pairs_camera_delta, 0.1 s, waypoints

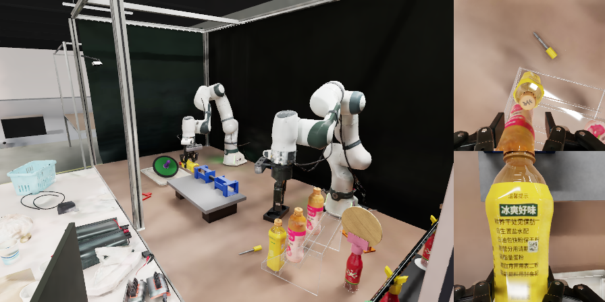R -272 109 1839, -2 96 26, -81 13 -57, 56. L 200 205 970, 0 96 28, 35 -26 90, 54. Camera 755, 0 -96 -28

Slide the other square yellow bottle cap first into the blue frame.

R: position x=+8 y=+1 z=-8 rotation rx=+0.6 ry=+0.0 rz=+0.5 grip=-39 | L: position x=+0 y=+0 z=+0 rotation rx=+0.0 ry=+0.1 rz=-0.3 grip=+1
